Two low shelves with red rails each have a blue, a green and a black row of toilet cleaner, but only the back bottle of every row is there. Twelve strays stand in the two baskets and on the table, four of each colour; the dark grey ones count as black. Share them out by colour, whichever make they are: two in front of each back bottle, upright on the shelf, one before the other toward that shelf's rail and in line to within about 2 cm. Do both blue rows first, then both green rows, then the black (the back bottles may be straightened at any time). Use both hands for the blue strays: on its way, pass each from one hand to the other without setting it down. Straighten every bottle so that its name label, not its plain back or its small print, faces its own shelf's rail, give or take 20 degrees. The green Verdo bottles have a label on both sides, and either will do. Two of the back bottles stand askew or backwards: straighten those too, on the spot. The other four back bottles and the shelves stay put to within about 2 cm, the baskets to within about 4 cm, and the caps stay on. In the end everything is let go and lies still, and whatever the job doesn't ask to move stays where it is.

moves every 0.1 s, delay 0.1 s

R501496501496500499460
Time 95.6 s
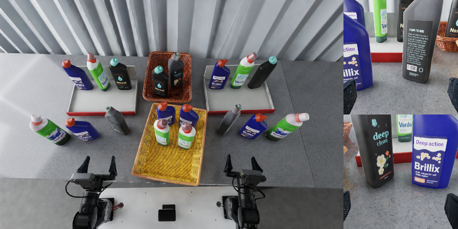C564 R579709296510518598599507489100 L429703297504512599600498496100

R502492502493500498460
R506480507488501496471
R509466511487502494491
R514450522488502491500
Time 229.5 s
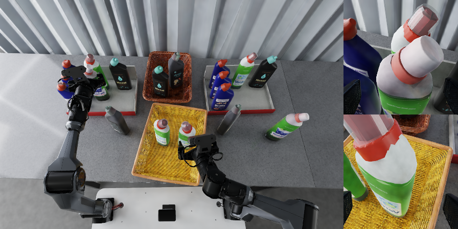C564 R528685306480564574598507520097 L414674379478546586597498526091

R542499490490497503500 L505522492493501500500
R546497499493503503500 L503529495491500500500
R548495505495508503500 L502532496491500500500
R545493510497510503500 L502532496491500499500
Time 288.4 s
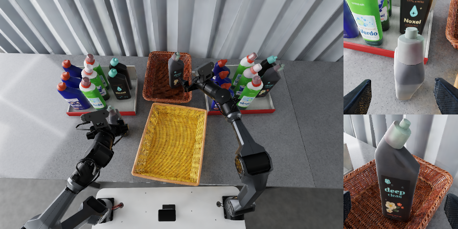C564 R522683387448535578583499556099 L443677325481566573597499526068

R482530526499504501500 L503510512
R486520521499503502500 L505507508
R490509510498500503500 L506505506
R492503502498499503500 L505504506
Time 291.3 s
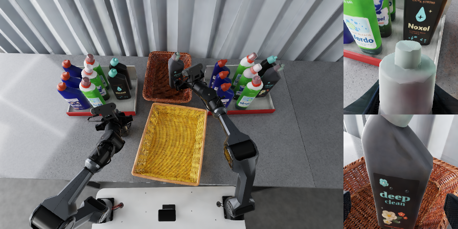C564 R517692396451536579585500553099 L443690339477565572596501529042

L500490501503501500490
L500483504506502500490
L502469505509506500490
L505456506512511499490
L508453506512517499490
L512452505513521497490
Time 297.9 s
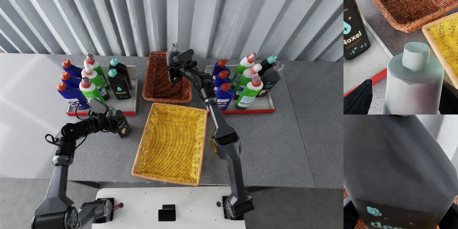C564 R509685407452541577585501553075 L445689338543565563582500443066

R503474500507501503490
R501489500503501502490
hold
R500508501
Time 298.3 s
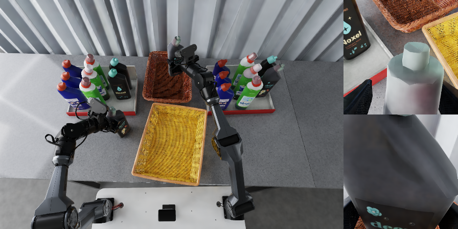C564 R510676407452534581586499551075 L445689338543565563582500443066

R499509501
R499507501
R500506501
R500505501
R507498496498500500490 L495492494
R516490491497501501490 L491485487
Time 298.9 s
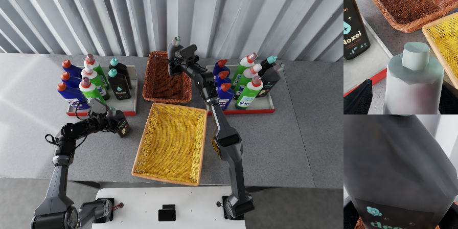C564 R510677407452534581586500551075 L445689338544565562582500443066

R530477484496502502490 L486480481
R543462479497503503490 L483480479
R553450476500505504490 L484481481499497502500
R557446474501505505490 L486482485498494504500
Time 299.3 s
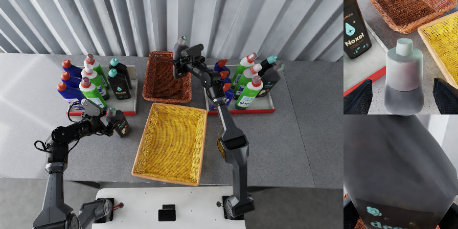C564 R521669402453537580587505548075 L441681331544564563582501442066

R556450474502506505490 L490481492499489507489
R555456474501506505490 L491480499500485509489
R554463475501506504490 L494480504501483510494
R555468477501506504490 L493478509504482510500
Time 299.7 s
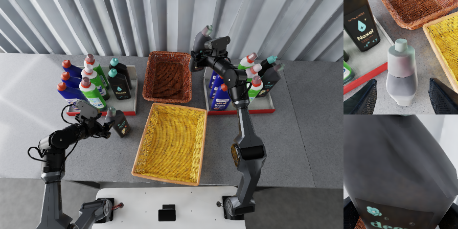C564 R538652395458531585591507542075 L440675328533568565586507449056

R559473478502507500490 L494478512506482510500
R562477479502508498490 L494476513509483510500
R565483480503509494490 L494476515511483510500
R567487481503510492490 L494475516512483511500
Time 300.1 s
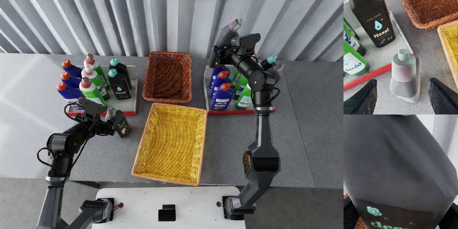C564 R562636385469525592595504531075 L441669328513569571592518465056

R569492482502511490490 L494475518514483511500
R571496483502511489490 L494475519514482512500
R571505484500511488490 L495479518514482511500
R572513486499511487490 L497481517515481510500
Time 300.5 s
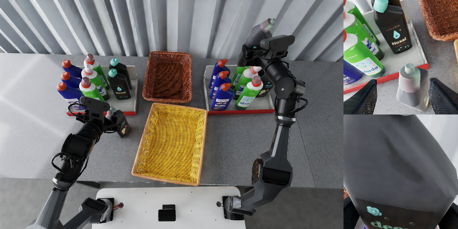C564 R586628376485521597598488517075 L443662330496562578595527484056

R566532488494508490490 L498485517516482510500
R560547490489506493490 L498487517517482510500
R551564493485502498490 L497497516513487508500
R544576495483499502490 L495507514509492507500
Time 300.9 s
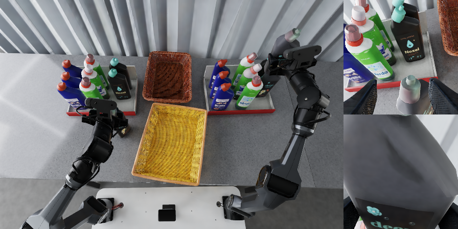C564 R606633369498525597597477508075 L445660331482554582596529502056

R534587498482495507490 L494506512506496508500
R527593500482493511490 L494500512506498509500
R516594503485490515490 L494493513507500510500
R509596506487488519490 L494492513507500510500
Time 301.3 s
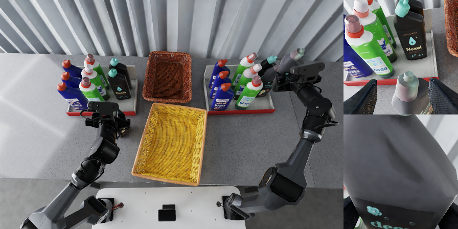C564 R620657364498540592597480511075 L445664331479554581596526507056

R499591511490487521490 L494492513507500511500
R491583513493486523490 L493492512506500511500
R487566514497487521490 L493491511506500510500
R486551515501489519490 L494492508505500508500
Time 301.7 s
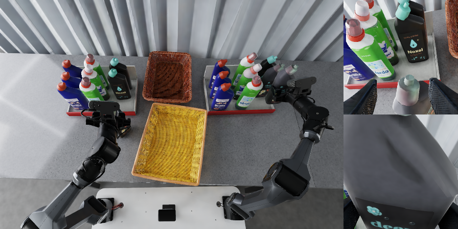C564 R624678365489545589598492516075 L445664332478552582595529507056

R487538514502492515490 L494492506504499506500
R489530513503494513490 L494493503503499505500
R489523510502494511490 L496496502502499503500
R488519508502494510490 L498497500
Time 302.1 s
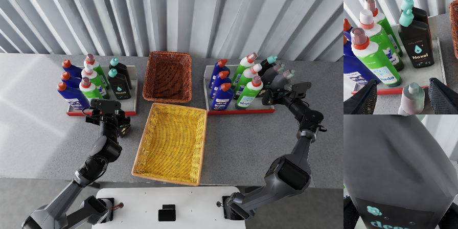C564 R627687369489541590599495514075 L444662334475548584594534508056

R483516506501492510490
R479514504500491511490
R476514503499489512490
R474514503499489513490
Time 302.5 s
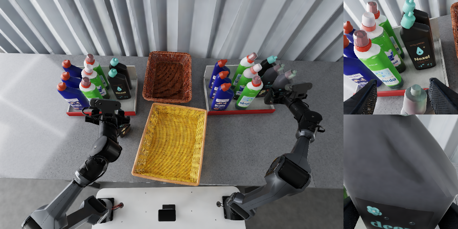C564 R630688370494540592599493510075 L444662334475547585593535508056

R474514503499488513490
R474514503499488512490
R475512502499489511490
R476506500500489508490
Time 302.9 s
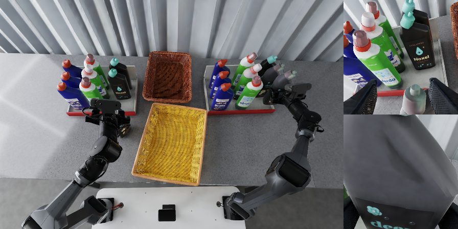C564 R630691371491540591599498511075 L444662334475547585593535508056

R478501498500490506490
R481498498500491504490
R485499498500493503490
R489499498500495502490
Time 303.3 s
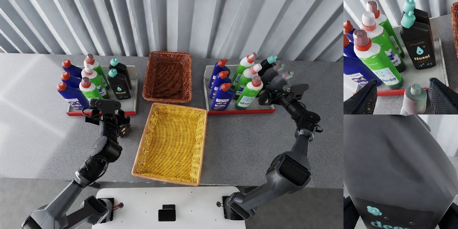C564 R625691371484539590599503517075 L444662334475547585593535509056

R494499499
R497499500
hold
hold
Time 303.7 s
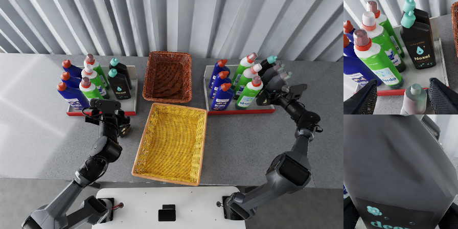C564 R624691370481539590598504519075 L444662334475547584593535509056

hold
R500506502
R500513503
R500517503
R499520502
R499518501
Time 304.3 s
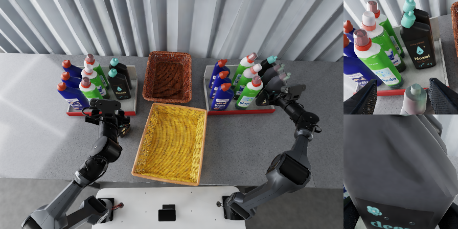C564 R624695371480539590598504520075 L444662334475547584593535509056

R499514501
R499510501
R498508501500499500490
R498515500498499500490
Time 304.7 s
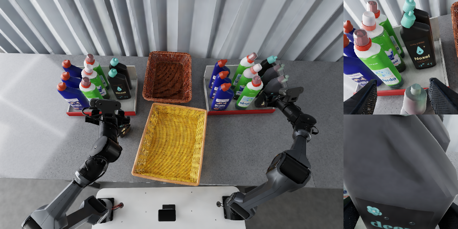C564 R624697371481539590598503519075 L444662334475547584593535509056

R498522498496498500490
R498526497494498499524 L501509496500501500500
R498530497492498499524 L502518491500502500500
R499524493494499499520 L500526495
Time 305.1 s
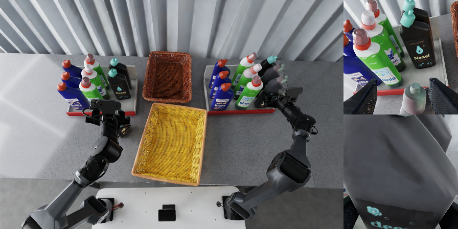C564 R624698371481539590598503519095 L444665333474548584593535508056

R500519489494499500500 L498526503
R501512484496499500500 L498525510
R502505479497499501500 L496525514
R501501476498499501500 L496519512
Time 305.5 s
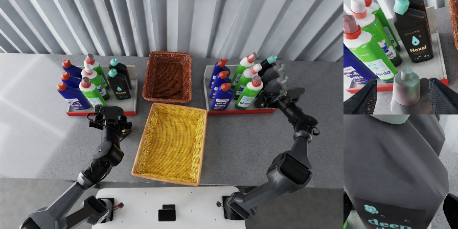C564 R626695368483538591598501518097 L444673334476547585594535507056

R500500475498499502500 L498514510
R498508482497499502500 L498508506499500500460
R497516489496499502500 L498505503499500500460
R496523494494499503500 L497504501499500500460
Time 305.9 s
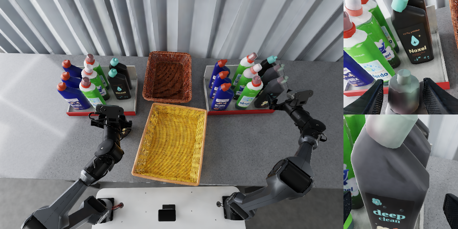C564 R627689363484535592598500518097 L443675337477547585594534507031

R496525496494499503500 L498503500499500500470
R496525496494499503500 L498503500499500500471
R496525496494498503500 L498504500499500500471
R497521497495499502500 L498488501501500501490
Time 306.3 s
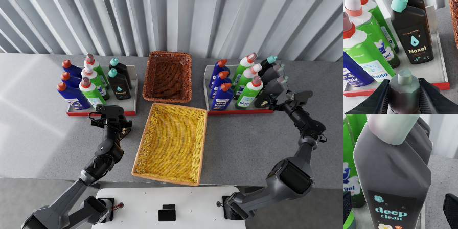C564 R626691363483536592598501518097 L443675337477547585594534507030

R499515498497499501500 L498472501504501501490
R500512500 L498469500502500501490
R500508500 L497468498501499499490
R500504500 L497470499503499498490
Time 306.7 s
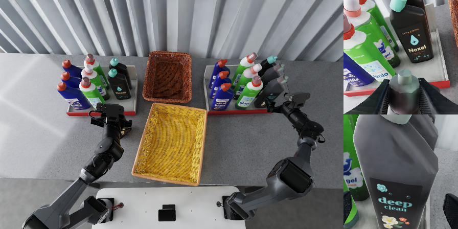C564 R626694362482539590598503518097 L443674337476550583593536505030

L498474499504500498490
L499477500505500499490
L500477501506500499490
L500477501506501499490
